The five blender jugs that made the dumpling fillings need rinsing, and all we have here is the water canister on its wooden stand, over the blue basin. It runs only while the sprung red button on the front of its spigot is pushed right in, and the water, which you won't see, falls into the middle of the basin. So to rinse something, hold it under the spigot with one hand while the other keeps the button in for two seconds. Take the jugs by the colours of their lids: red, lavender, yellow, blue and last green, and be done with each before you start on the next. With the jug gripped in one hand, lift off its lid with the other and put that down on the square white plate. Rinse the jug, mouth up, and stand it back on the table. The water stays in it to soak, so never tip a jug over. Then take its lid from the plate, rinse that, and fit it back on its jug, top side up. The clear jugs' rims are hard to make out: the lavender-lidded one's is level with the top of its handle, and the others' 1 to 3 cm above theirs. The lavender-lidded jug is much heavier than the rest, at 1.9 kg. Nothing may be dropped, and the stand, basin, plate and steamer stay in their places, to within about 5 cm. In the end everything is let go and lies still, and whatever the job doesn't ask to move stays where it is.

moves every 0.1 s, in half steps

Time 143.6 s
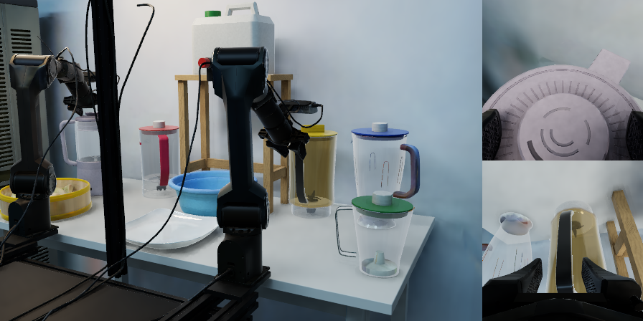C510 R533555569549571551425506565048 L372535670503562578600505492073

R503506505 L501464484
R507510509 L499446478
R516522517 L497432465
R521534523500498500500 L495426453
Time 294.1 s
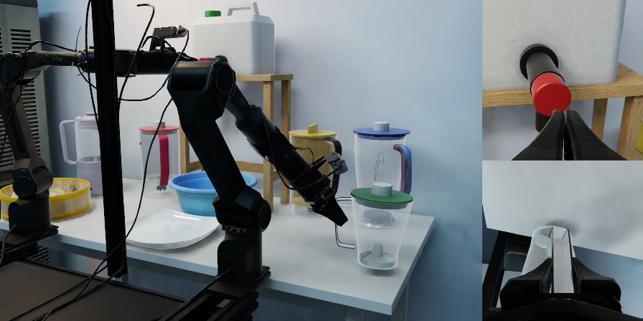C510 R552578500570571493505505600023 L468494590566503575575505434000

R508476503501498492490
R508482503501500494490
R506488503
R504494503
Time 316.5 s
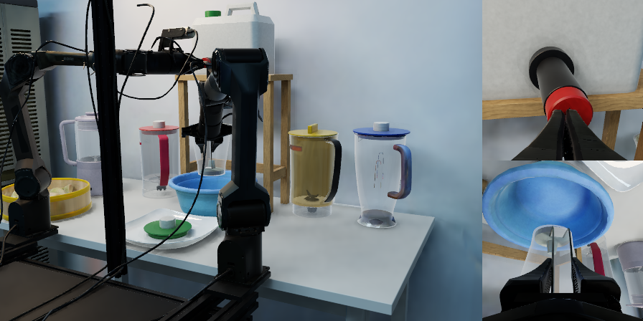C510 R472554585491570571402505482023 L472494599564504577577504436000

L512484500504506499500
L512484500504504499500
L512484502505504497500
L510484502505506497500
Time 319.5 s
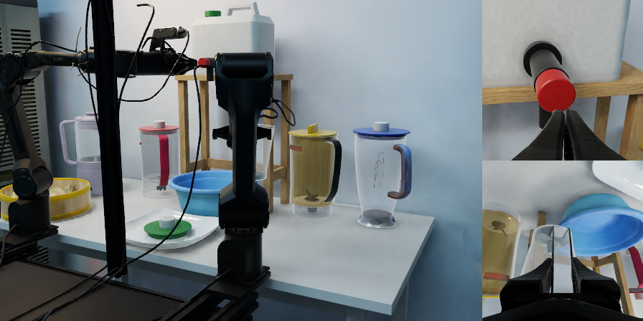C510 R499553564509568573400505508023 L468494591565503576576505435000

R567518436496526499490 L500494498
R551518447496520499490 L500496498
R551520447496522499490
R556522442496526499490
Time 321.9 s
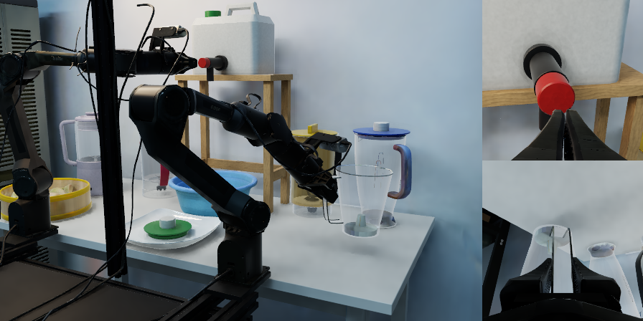C510 R547570511566569529456505590023 L468494591565503576576505435000

R520526440498530500490
R520528436498534500490
R517526444498530500490
R511534455498524502490
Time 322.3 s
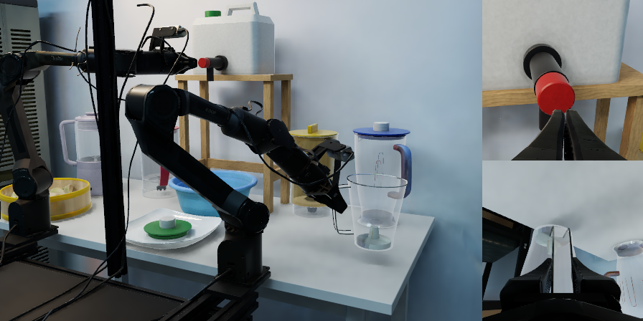C510 R551573503571568517472505596023 L468494591565503576576505435000

R510538465498518502490
R507542469498514502490
R502534476497510504490
R498532486497506504490
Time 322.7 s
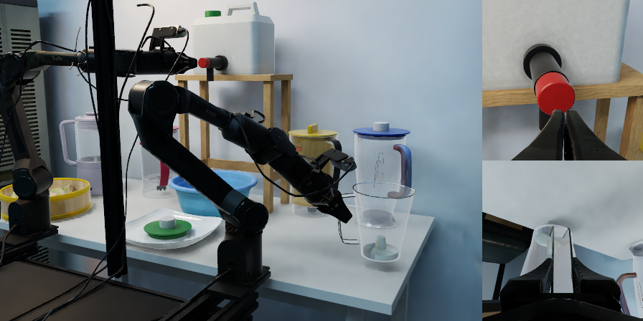C510 R553576499573568512479504598023 L468494591565503576576505435000

R497532491
R495530493
R493530493
R493530493
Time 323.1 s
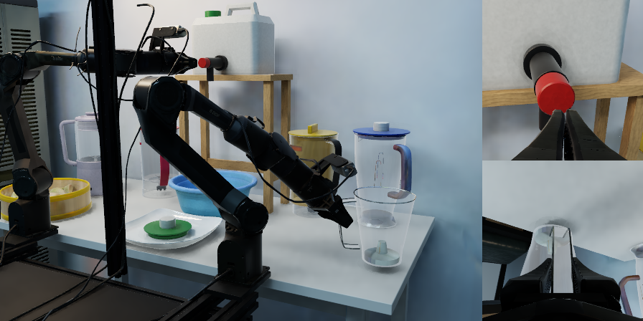C510 R554579499573567512481504598023 L468494591565503576576505435000

R493530493495500505490
R493528493495500505490
R491526493495500503490
R492524489495502503490
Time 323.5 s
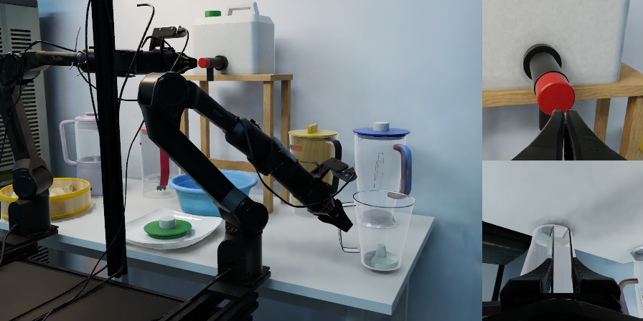C510 R554581500573567513480503598023 L468494591565503576576505435000

R492520489495502505490
R494516489493502505490
R494514487493502505490
R494514487493502503490
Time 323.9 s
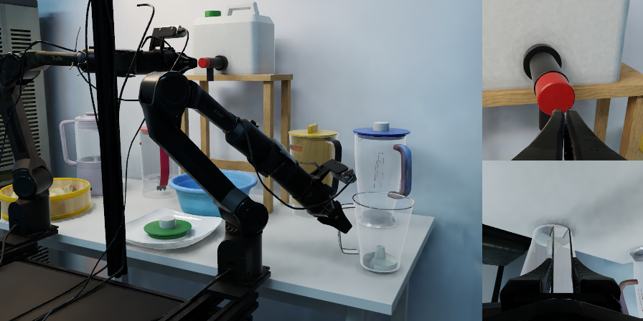C510 R553582500573567514479503598023 L468494591565503576576505435000

R494512487493502503490
R496512487493504503490
R496508489495504503490
R498506489
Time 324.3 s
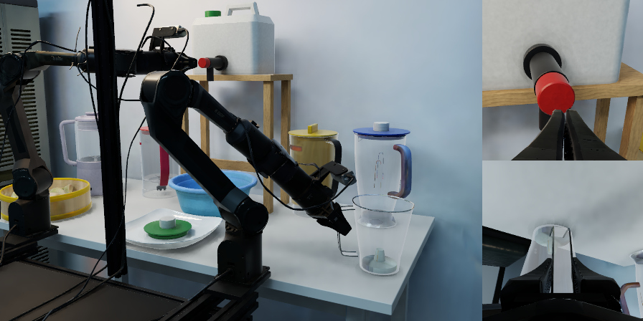C510 R553583499572568512480504598023 L468494591565503576576505435000

R499504494
hold
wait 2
R500500498500500500534
R500500498500500500534
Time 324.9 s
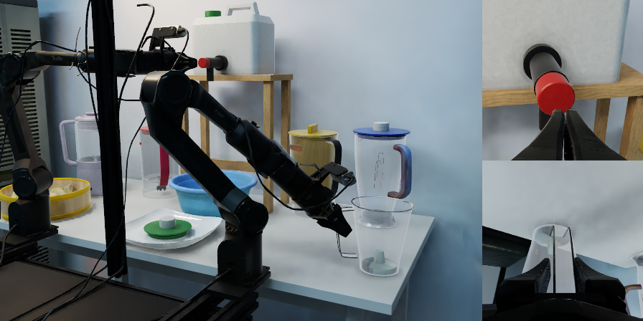C510 R553583498572569511480505598038 L468494591565503576576505435000

R500500500500498500527
R500500500500500500508
R498500500
R496498501
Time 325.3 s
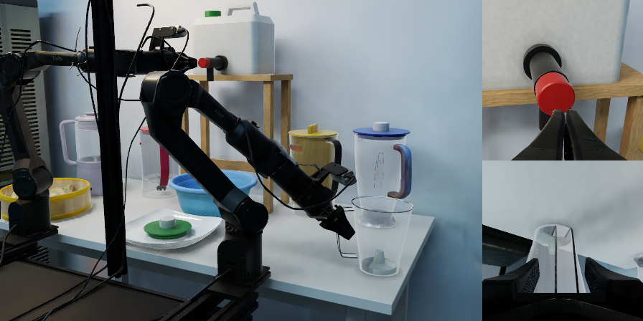C510 R553583498572569511480506598055 L468494591565503576576505435000

R492492501
R488486498
R483480495
R481474495
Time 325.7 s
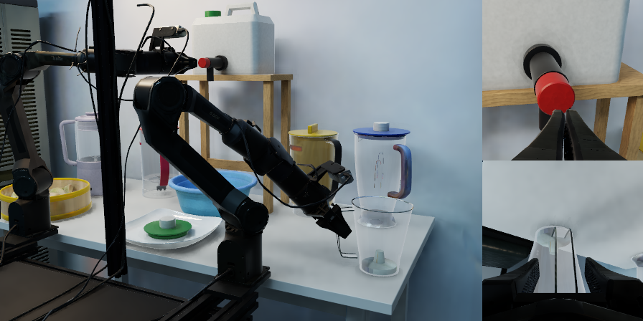C510 R550582498571570510481505598055 L468494591565503576576505435000

R478474497
R476474496
R476472498
R476474496
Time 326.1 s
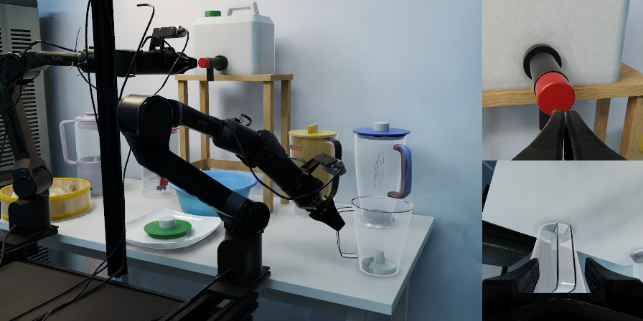C510 R547578497571569511480505598055 L468494591565503576576505435000

R465486503507502509500
R454496509513504518500
R441510527516496529500
R433518542517488535500
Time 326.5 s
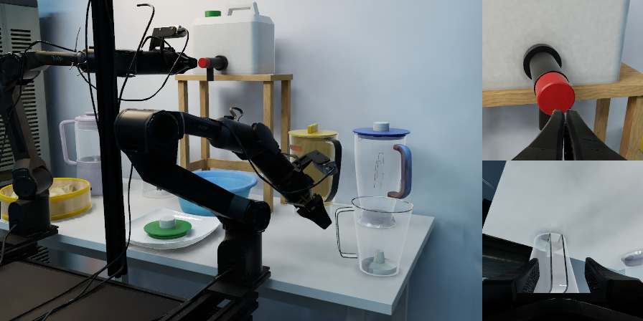C510 R539578499563576515479498598055 L468494591565503576576505435000

R452514535512488524500
R453514541510482524500
R448514550510474524500
R457510542509478518500
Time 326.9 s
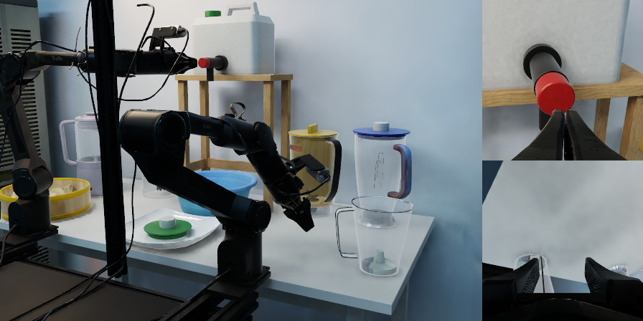C510 R531580505551582524472489596055 L468494591565503576576505435000

R454512547509474520500
R447516554509470522500
R458512546508474515500
R455510552510470516500
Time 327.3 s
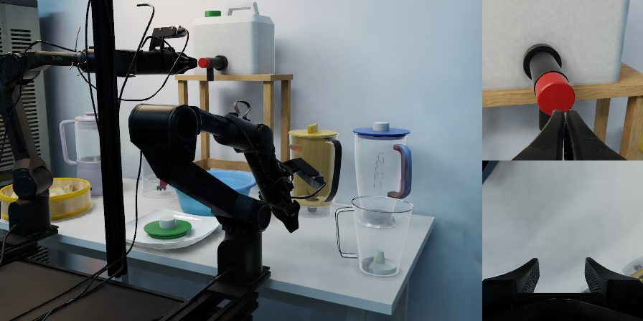C510 R522582512537587534461482590055 L468494591565503576576505435000

R449512555512466516500
R456510546510472514500
R452510547512472514500
R444512550512468516500
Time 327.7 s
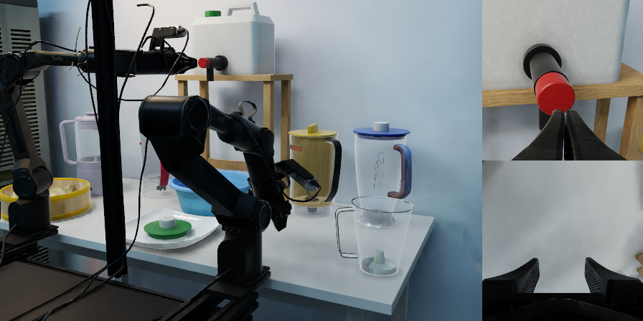C510 R513584520522587544448472581055 L468494591565503576576505435000

R455510542510474512500
R451510543513472510506
R442510548512468512506
R453508539511472510500
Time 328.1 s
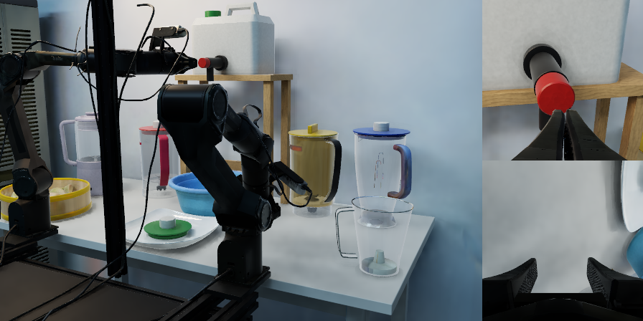C510 R504585527507586551437463569061 L468494591565503576576505435000

R449506541513472508500
R441506543513468506500
R450506537512474504500
R448504536512472502500
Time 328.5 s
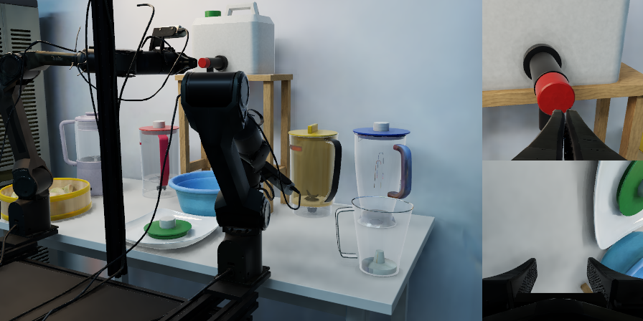C510 R494585533493582557429456555061 L468494591565503576576505435000

R441504539512466500500
R453504531511472498500
R452500533511470494506
R444498536512466488506
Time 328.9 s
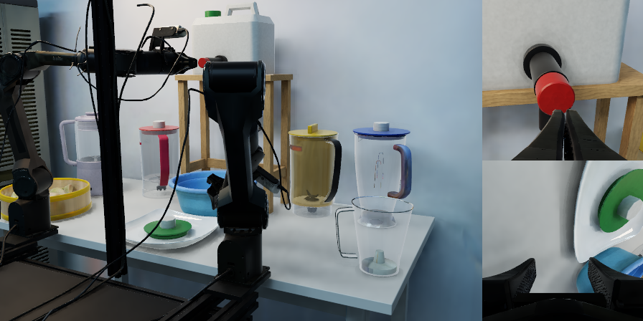C510 R485585537483579559420454539065 L468494591565503576576505435000

R437496539515462482505
R439494539516462478500
R444494536518464475500
R444494534518464475500
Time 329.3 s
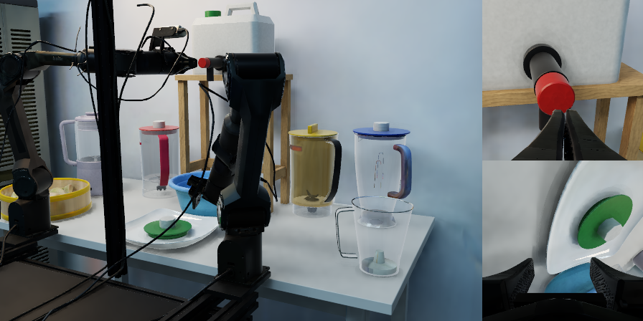C510 R474585541478577559409462516068 L468494591565503576576505435000

R447494530518466473500
R447494530521466471500
R443492529523468469505
R439490529523470467505
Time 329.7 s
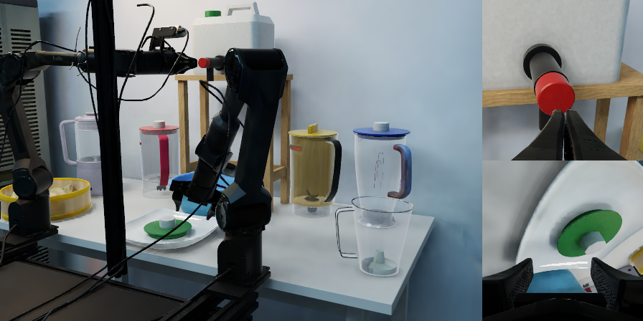C510 R463586545476575562403476492071 L468494591565503576576505435000

R443490526521476469500
R451492519519482471500
R461494514516488476500
R474496512513492482500
